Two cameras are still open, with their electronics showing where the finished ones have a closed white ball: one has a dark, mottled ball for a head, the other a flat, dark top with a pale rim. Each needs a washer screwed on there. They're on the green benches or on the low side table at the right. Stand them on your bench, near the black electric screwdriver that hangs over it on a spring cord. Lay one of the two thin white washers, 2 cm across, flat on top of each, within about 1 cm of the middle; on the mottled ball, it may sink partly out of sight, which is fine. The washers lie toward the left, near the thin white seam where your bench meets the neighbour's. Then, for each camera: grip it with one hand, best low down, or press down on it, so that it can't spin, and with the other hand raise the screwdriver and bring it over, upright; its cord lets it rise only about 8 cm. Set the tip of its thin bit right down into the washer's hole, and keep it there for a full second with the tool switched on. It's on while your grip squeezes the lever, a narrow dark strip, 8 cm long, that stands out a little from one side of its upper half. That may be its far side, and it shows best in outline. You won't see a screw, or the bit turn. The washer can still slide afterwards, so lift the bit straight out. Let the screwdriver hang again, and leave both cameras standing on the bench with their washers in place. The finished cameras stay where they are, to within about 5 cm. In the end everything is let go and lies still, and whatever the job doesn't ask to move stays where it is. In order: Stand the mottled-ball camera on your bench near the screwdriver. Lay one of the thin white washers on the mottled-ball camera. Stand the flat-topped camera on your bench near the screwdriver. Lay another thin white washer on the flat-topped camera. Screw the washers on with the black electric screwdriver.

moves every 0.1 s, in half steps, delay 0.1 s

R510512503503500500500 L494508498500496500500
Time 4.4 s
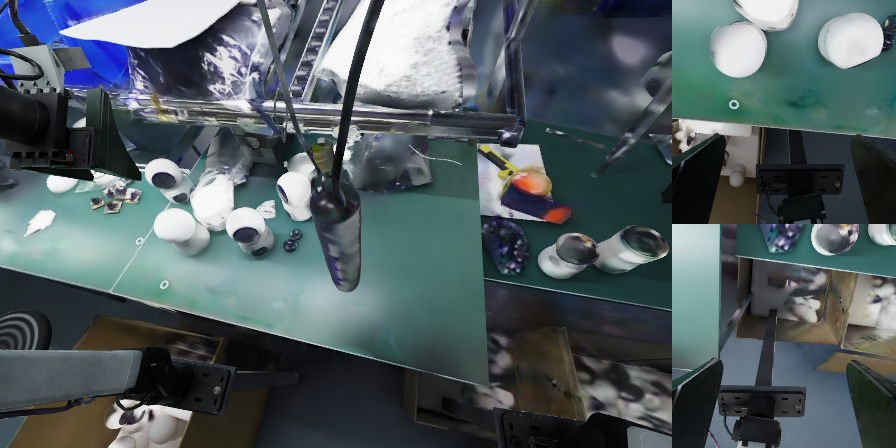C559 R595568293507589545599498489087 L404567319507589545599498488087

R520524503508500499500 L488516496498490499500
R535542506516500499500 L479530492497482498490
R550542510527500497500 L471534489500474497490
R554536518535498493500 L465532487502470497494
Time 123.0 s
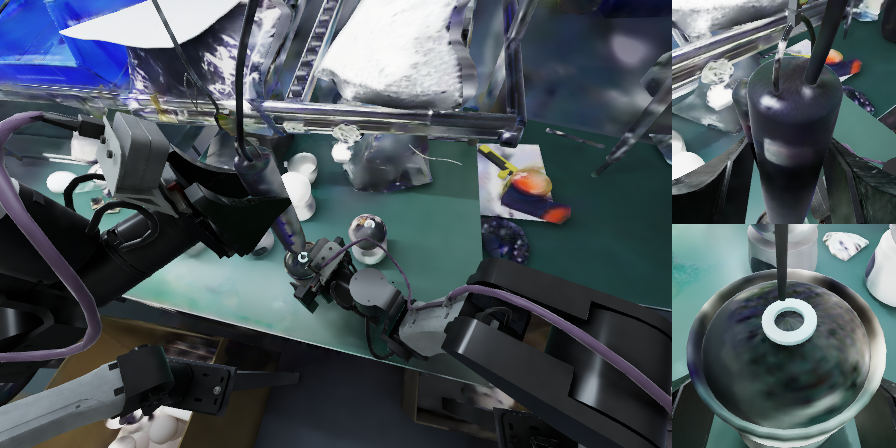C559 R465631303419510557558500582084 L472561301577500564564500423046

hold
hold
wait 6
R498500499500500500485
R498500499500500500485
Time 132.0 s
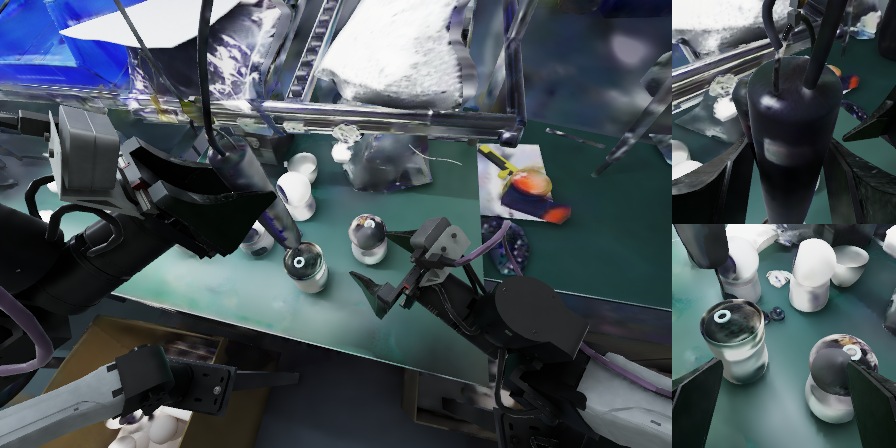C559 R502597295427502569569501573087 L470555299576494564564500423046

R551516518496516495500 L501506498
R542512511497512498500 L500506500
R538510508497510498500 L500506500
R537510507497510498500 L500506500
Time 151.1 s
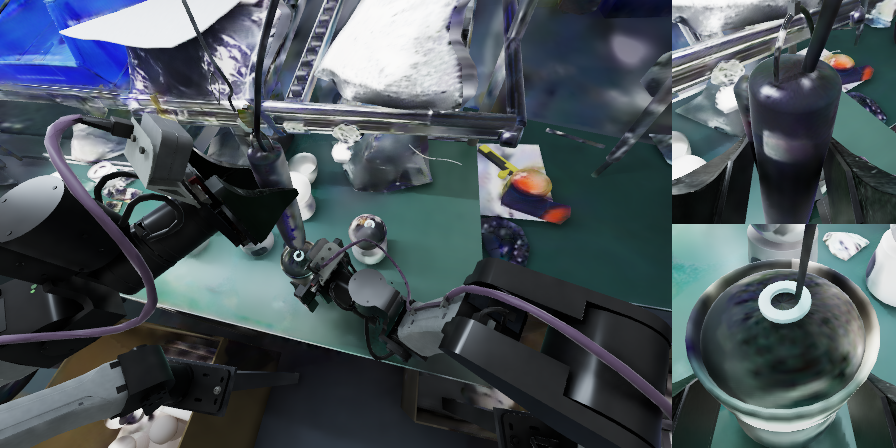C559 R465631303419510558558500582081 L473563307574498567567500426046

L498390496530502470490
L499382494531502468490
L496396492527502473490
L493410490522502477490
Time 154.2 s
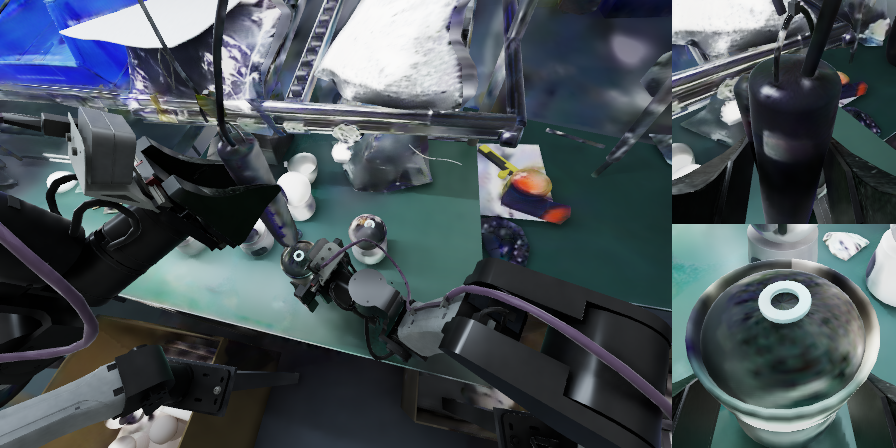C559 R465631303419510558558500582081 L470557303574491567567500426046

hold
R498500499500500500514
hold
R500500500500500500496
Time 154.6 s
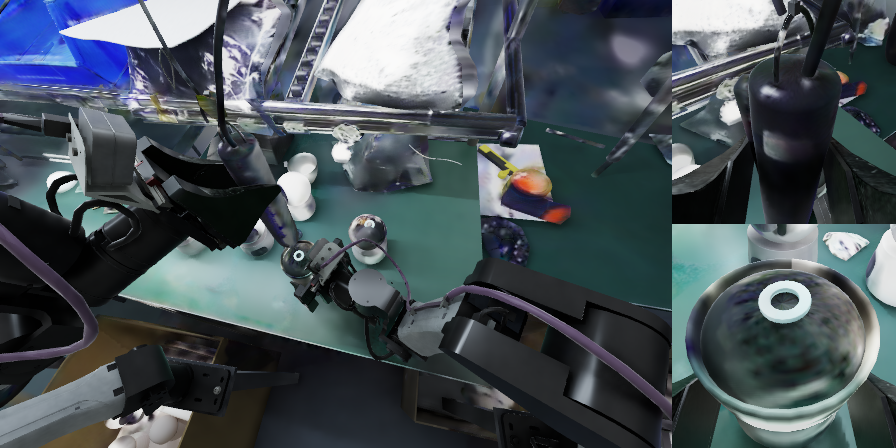C559 R465631303419510558558500582084 L470557303574491566567500425046

R500500500500500500493
hold
hold
hold
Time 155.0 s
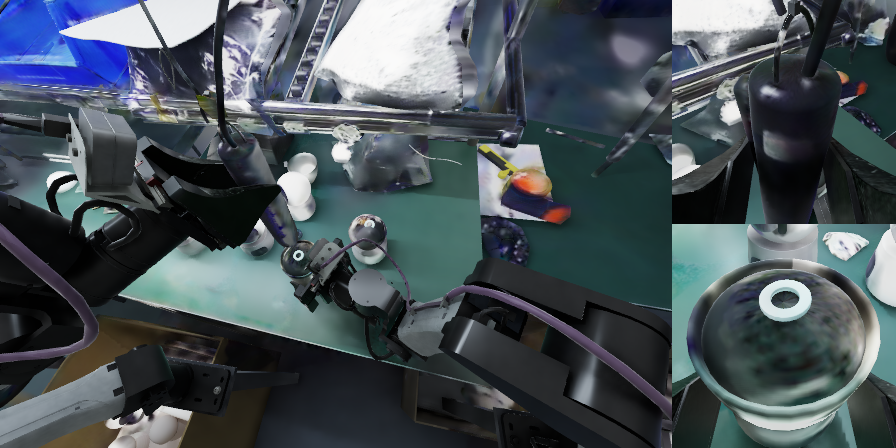C559 R465631303419510558558500582081 L470557303574491566567500425046

hold
R500500500500500500507
R500500500500500500507
R500500500500500500505
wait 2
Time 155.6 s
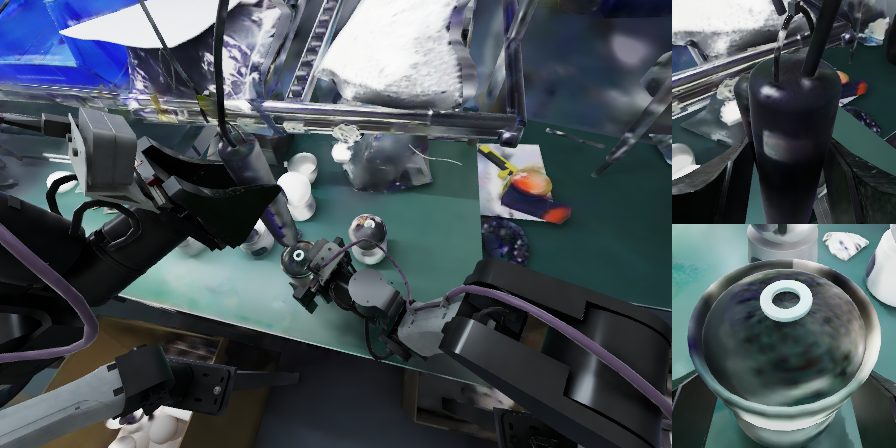C559 R465631303419510558558500582087 L470557303574491566567500425046

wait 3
R506496495
R514492491
R535482476
R552466464
R560436459504500508500
R557414463507500510500
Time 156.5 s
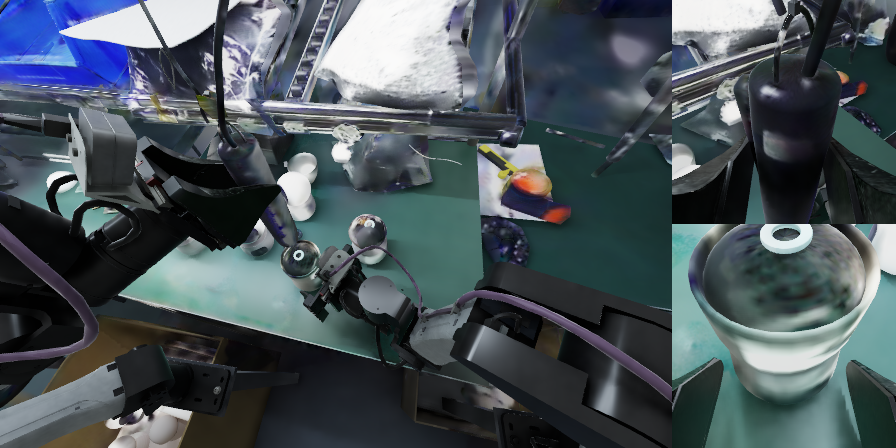C559 R472634298419516557558500582087 L470557303574491566567500425046

R539426477507500510500
R540430480506502509500
R545436479504502505500
R547446477
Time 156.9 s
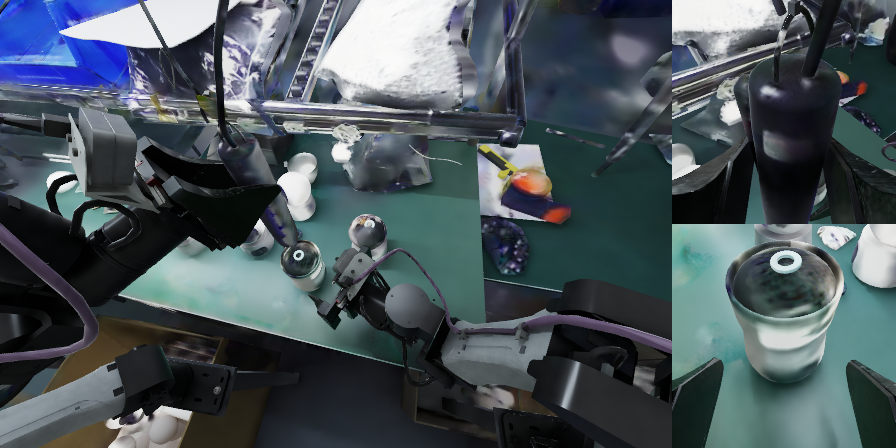C559 R478623293419511558558500582087 L470557303574491566567500425046

R550440480500504503500 L505496496500504500490
R555448483 L510498493500508500490
R557462483495506494500 L512496491500510500490
R563462489495508494500 L524496481500520500490
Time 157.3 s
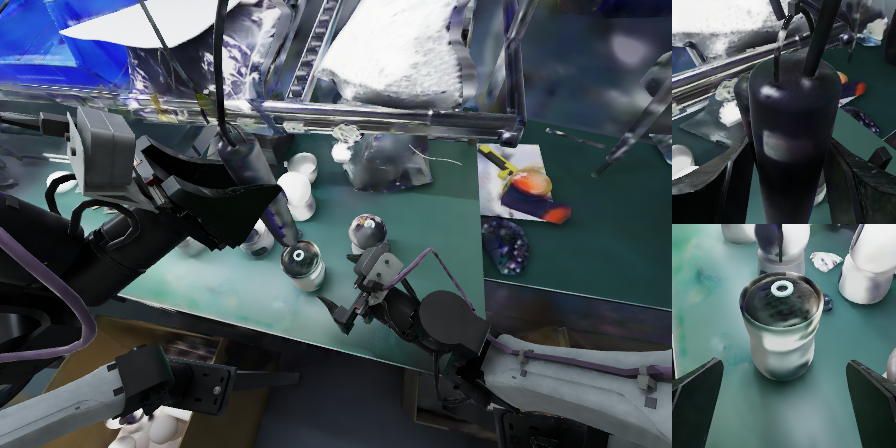C559 R486609290419504559559500581087 L470556302575491565565500424046

R569468494493510492500 L536496472499530502490
R562488496493510490500 L536496472499530502490
R567496510492514491500 L540496465499534502490
R572506521490518490500 L544498463499540502490
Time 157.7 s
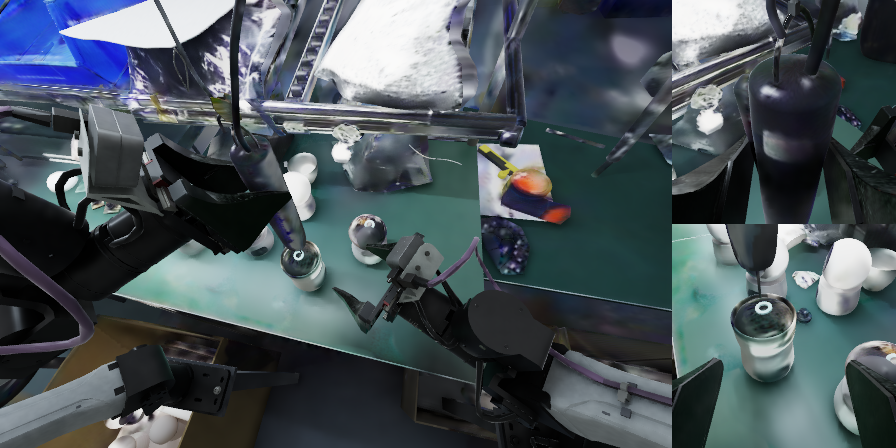C559 R495599290422500563563500578087 L476556299583493555555501417046

R566514521490516490500 L537500467497534500490
R566510529493518492500 L542496464497538500490
R566514536493520492500 L545494459498542499490
R556520531493518492500 L538492466497536498490
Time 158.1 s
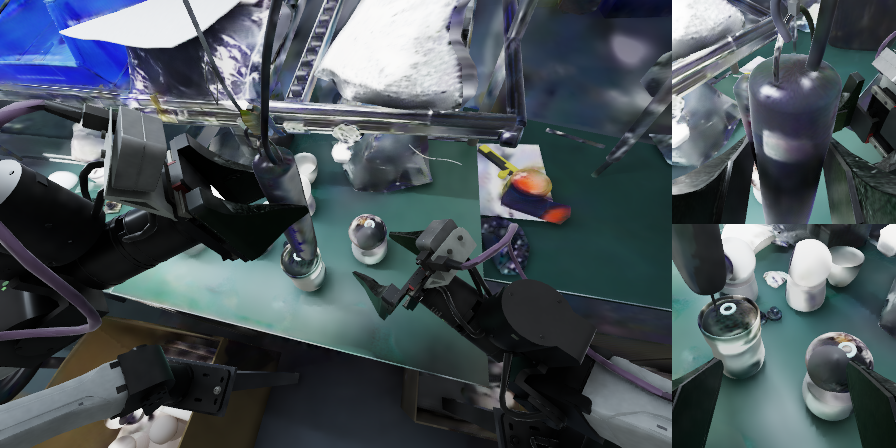C559 R504597295429501570570500571087 L481557295591495542542502409046

R550516527494516495500 L541490461497540498490
R547512524495514496500 L545488456497544498490
R541510522495514496500 L550488452497548498490
R534508515497510498500 L551486451498550496490
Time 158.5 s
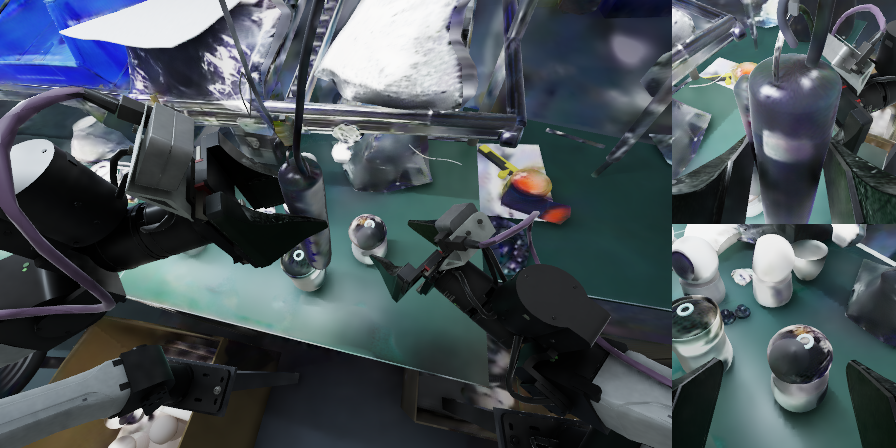C559 R511597301436502577577500564087 L488557291597498524524501403046

R519510504497504498500 L543486452498544496490
R514510501 L536486454499540494490
R508510496 L524486463499530494490
R506508495 L518486469499524494490
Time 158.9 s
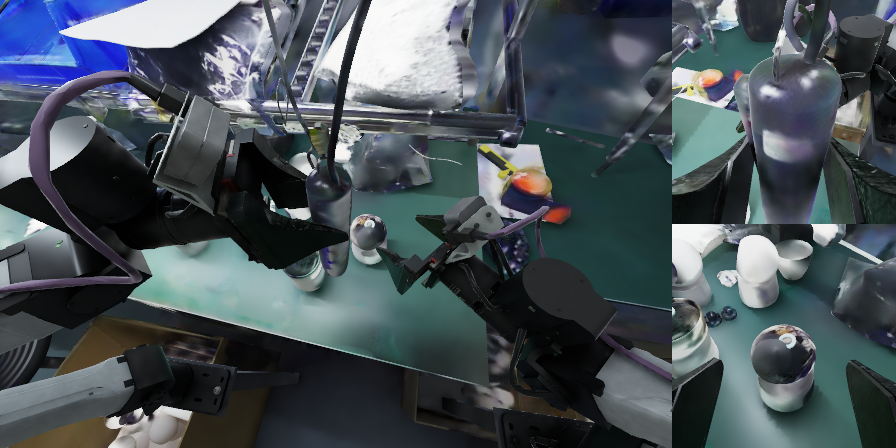C559 R514597303438502579579500562087 L494557287600498507507500400046

R506510495 L512488474500518497490
R506508495 L508488479500514497490
R504506495 L507490480500512497490
R502504497 L505494484500510497490
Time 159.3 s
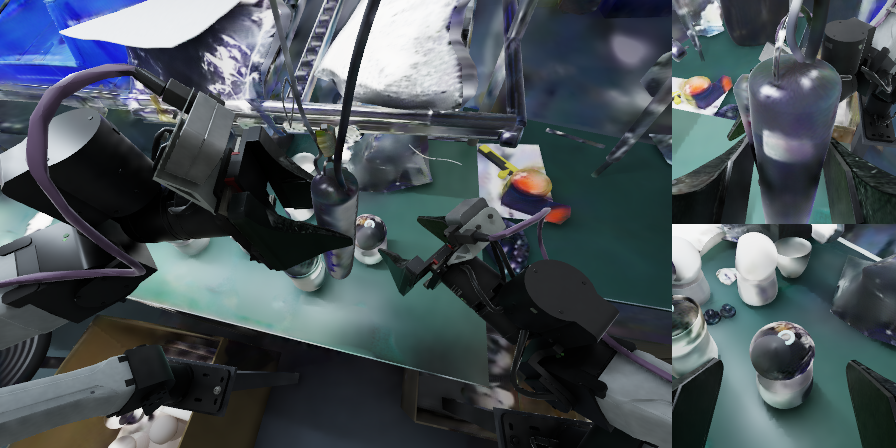C559 R514598303438503579579500562087 L495556285600498501501500400046

R500504497 L506498485497508498490
L504498488497506498490
L504498491498504499529
L501498496498502499529
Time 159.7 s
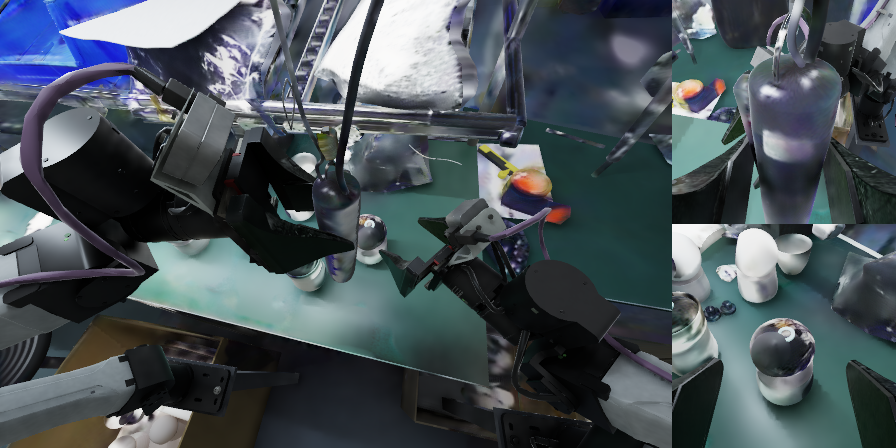C559 R515598302438504579579500562087 L496556284600497498498500400047

L501500498500500500526
hold
hold
L499496502
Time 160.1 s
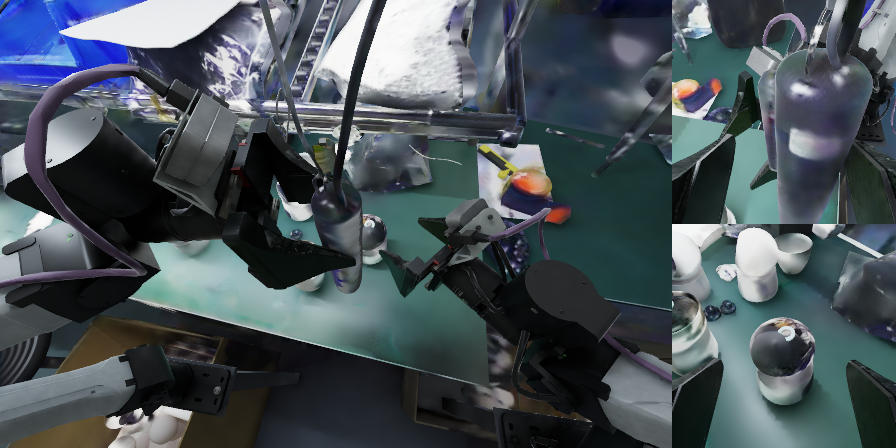C559 R515598302438504578579500562087 L496556283600497497497499400074

L499496502
L486496502
L473496503
L448496504
L430500501
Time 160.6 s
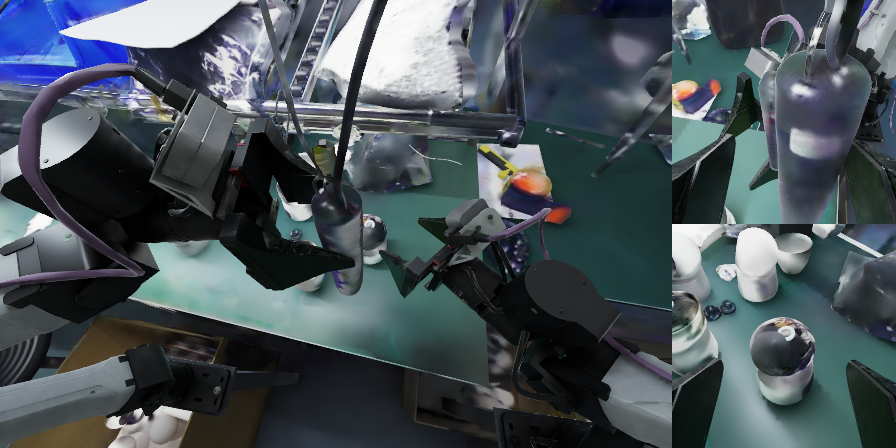C559 R515598302438504578579500562087 L495555283600496497497499400074

L426510500
L438520497495502504500
L451526496492504507500
L458530496490504507500
